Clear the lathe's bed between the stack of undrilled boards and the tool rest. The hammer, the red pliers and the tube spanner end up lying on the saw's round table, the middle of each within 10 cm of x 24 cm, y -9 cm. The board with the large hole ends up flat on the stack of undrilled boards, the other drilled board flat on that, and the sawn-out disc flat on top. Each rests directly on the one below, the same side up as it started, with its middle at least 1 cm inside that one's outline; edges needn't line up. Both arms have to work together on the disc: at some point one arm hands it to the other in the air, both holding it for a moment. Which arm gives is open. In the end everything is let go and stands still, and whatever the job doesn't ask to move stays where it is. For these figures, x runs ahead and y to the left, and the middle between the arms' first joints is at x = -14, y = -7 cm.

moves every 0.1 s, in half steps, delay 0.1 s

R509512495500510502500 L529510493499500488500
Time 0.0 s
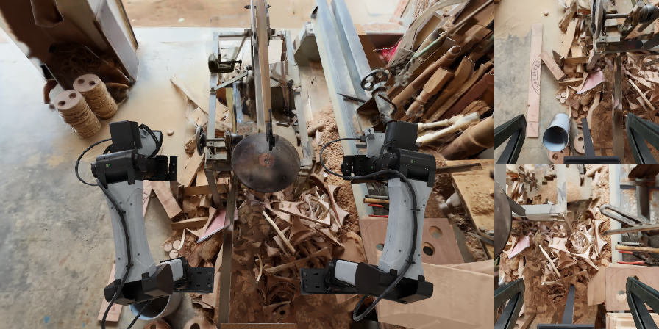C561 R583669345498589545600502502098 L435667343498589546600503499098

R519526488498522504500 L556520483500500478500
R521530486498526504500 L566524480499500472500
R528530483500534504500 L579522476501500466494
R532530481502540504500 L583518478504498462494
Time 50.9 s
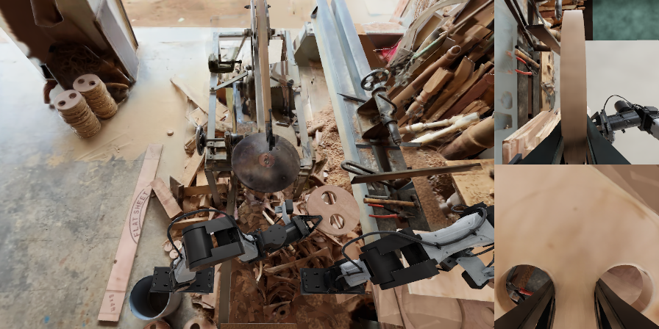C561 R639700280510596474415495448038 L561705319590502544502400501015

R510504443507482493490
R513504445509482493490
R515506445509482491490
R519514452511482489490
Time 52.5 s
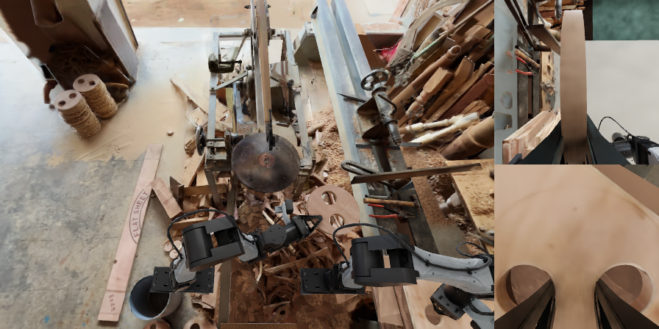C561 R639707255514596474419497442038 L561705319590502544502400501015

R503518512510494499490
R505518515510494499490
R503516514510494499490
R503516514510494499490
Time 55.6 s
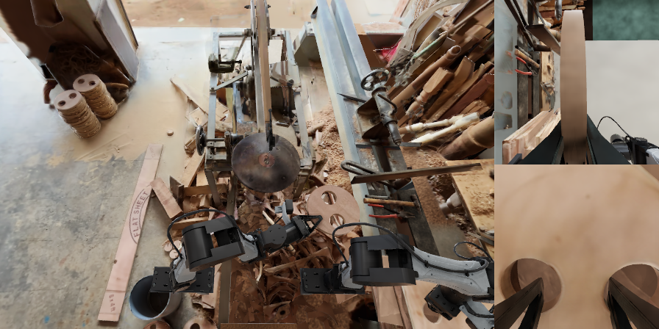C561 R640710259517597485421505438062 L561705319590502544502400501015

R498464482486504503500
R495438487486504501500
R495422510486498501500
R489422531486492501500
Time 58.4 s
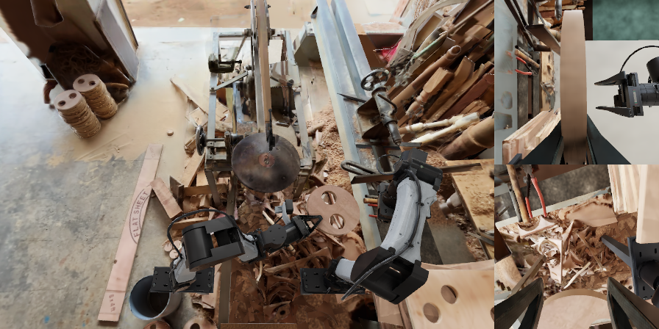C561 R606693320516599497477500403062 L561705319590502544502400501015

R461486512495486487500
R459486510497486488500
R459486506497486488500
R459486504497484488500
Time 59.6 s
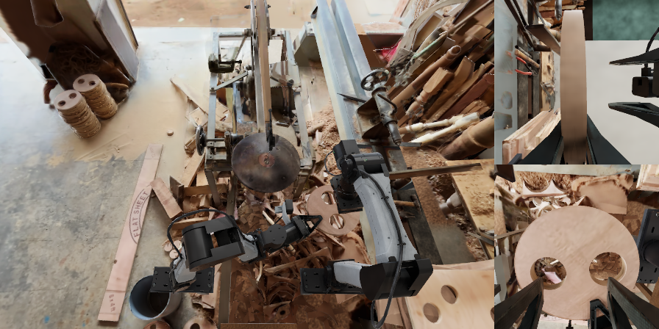C561 R575693327516599503510501401062 L561705319590502544502400501015

R499494490499496490500
R499494490499496490500
R497494490499494490500
R499494492499496490500
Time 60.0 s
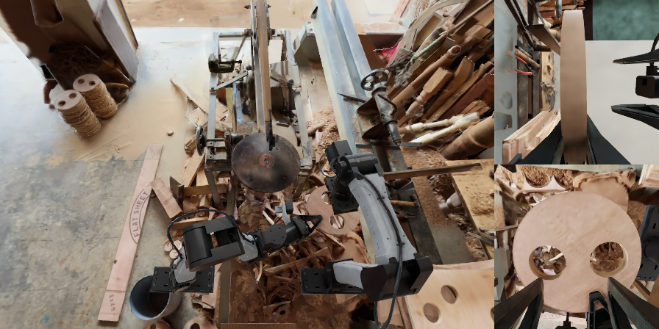C561 R572693327515599503514501401062 L561705319590502544502400501015

R501496492499496490500
R501496492499496490500
R501496494499496490500
R507496495499498490500
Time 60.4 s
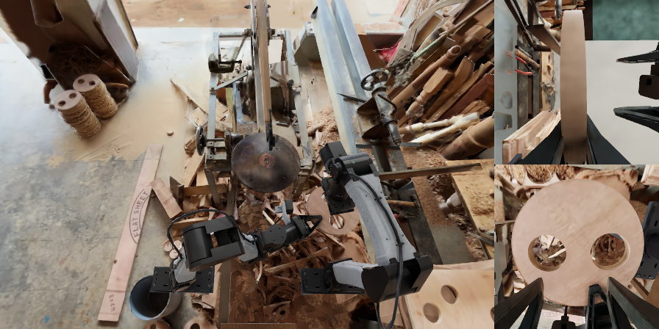C561 R569693326515599504516502401062 L561705319590502544502400501015

R513496495499498490500
R517496496499500488500
R517496496499500488500
R517496496499500488500
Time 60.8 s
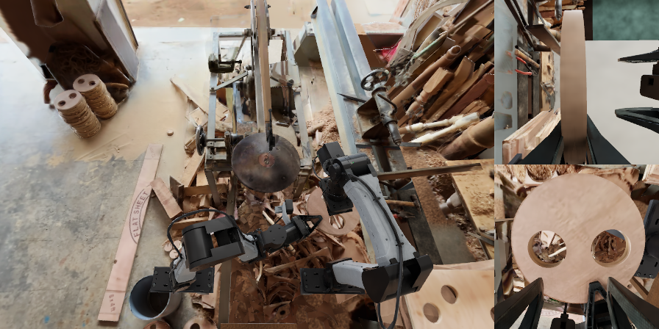C561 R568693326515599504517502401062 L561705319590502544502400501015

R518496496499500488500
R518496496499498490500
R516496498499498490500
R512496497501498494500
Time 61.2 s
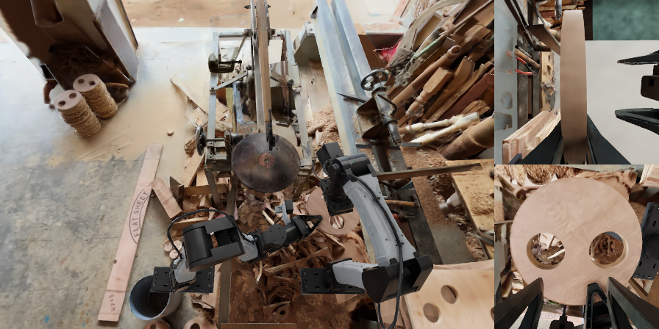C561 R569693326517598504517501401062 L561705319590502544502400501015

R508496499
R504498496
hold
hold
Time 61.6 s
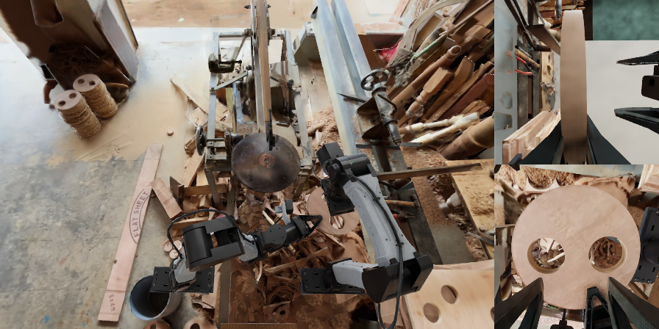C561 R570693326519598504517501401062 L561705319590502544502400501015

hold
hold
hold
hold
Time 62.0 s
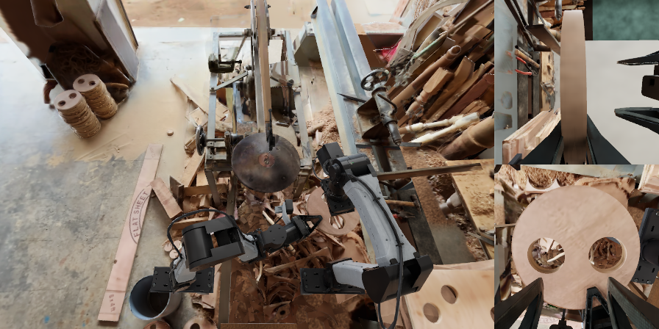C561 R570693326519598505518501402062 L561705319590502544502400501015

hold
hold
hold
R504524498
R508542499
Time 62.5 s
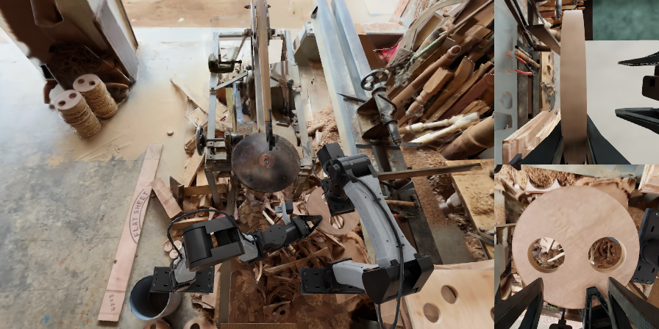C561 R570693326519598504518501402062 L561705319590502544502400501015

R510552505
R502534522508500503500
R499526532512500503505
R499524532514500503505
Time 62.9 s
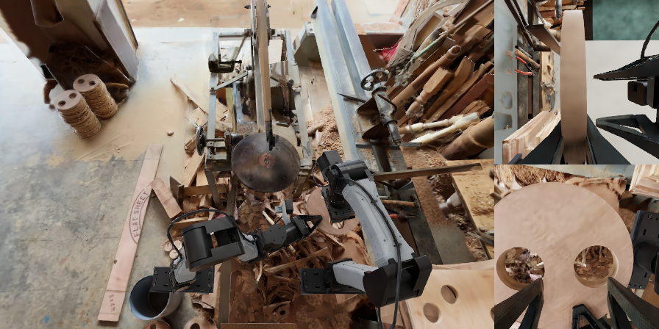C561 R572699322521598499518495402063 L561705319590502544502400501015

R501528528512500503500
R501524528512500503500
R499520530514500503500
R499518528514500503500
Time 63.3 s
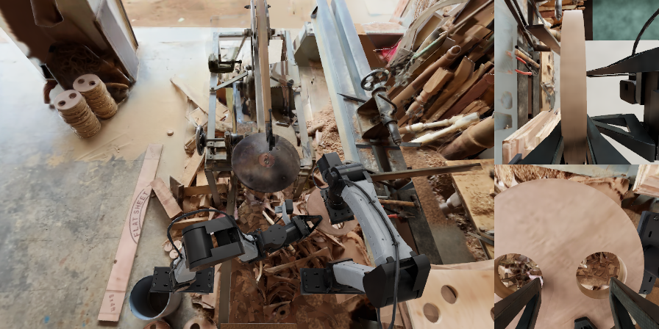C561 R572703322521598499519495402066 L561705319590502544502400501015

R499518526514502503500
R499518526512502503500
R499514526512502503500
R497508526510500503500
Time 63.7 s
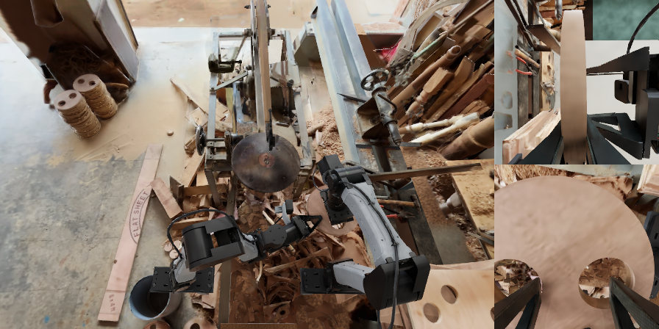C561 R573706323520598500518496402066 L561706319590503544502400501015

R498504524510500503500
R496502524510500503500
R496502524510502503500
R496502524510502503500
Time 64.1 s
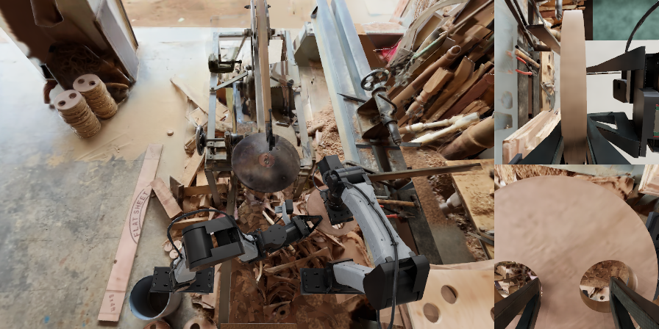C561 R573706323520598500519496402066 L561706319590503544502400501015

R496502520508502501500
R497502514
R499502508
R500502504
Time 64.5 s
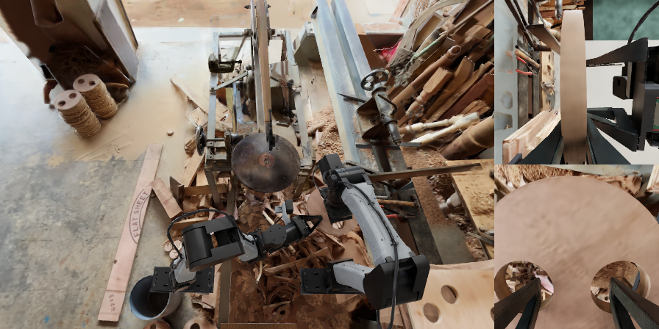C561 R573706326520598504519500402066 L561706319590503544502400501015

hold
hold
hold
R500500498498500500460
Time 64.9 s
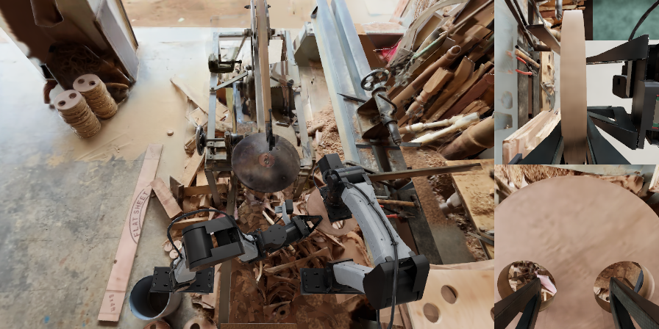C561 R573707326519598505519501402066 L561706319590503544502400501015

R500500498500500500460
R500500498500500500460
R500500498500500500462
R500500498500500500462
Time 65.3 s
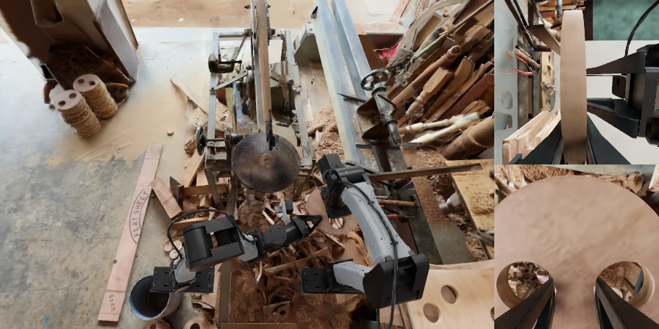C561 R573707326519598504518501402040 L561706319590503544502400501015

R500500498500500500462
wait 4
L500500500502500500536
L500500500502500500536
L500502500500500500528
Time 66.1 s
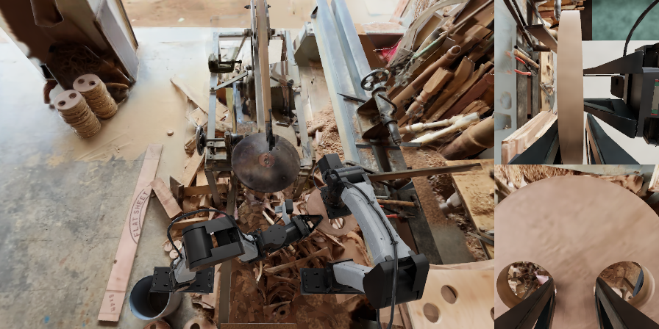C561 R573707326520598504518500402040 L561704319590501544501400501035

R500496502 L500514500
R500494504 L500518500497500508500
R500494502 L500518500497500508500
R500494502 L500518500497500508500
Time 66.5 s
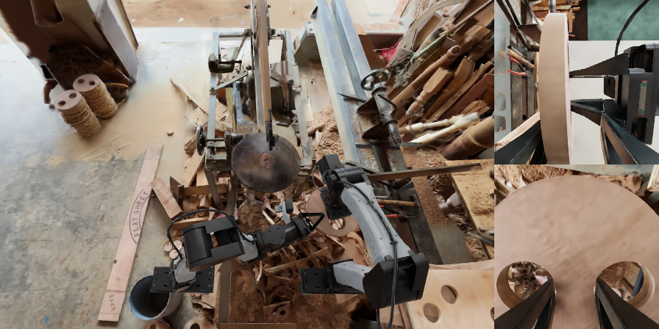C561 R573707326520598503518500402040 L561703319590499544499400500049

R520492506502504500490 L477516490499500506500
R541488510502506500490 L456512478
R559484512502508500490 L435508468
R563480516502504500490 L429494465502500500500
